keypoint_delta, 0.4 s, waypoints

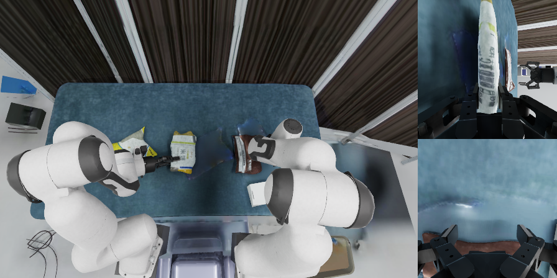R 315 1119 363, 0 100 0, 15 0 -99, 85. L -139 1111 330, 87 39 29, 40 -91 2, 24. Camera 1168, 2 93 37, 100 -2 0

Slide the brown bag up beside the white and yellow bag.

R499501501500501504502501495 L499505499497499508496498510
